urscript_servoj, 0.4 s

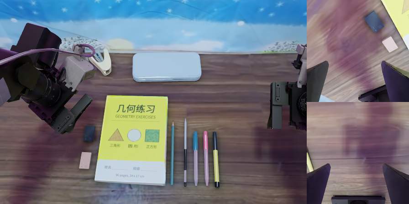R joints 1 81 64 -54 0 1, 276 -306 127, 32 0 -95, 0 -100 0, 87. L joints -14 88 68 -59 6 24, 269 241 115, 17 -14 -97, -62 -79 1, 86. Camera 38 -1 725, 42 2 -91, 6 -100 0
servoj([0.0114, 1.4156, 1.1182, -0.9456, -0.0002, 0.0138]) # right
rq_move(1) # right
servoj([-0.2431, 1.5302, 1.1933, -1.0291, 0.0964, 0.4102]) # left
rq_move(2) # left

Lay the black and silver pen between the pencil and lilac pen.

rq_move(0) # right
servoj([0.0161, 1.4555, 1.1538, -0.9929, 0.0882, 0.3011]) # left
rq_move(0) # left
